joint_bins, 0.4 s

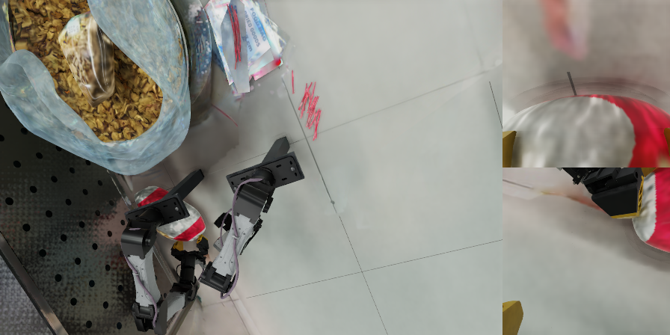R joints 135 178 58 82 19 13, -242 127 116, -30 76 -58, 93 37 1, 94. L joints 156 184 110 -48 12 -18, -242 333 51, 56 -4 -83, 5 100 -1, 94. Camera 256 -500 1303, -22 33 -92, -40 -89 -23

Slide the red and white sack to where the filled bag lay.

128 128 128 128 128 128 255 119 123 97 148 138 121 255
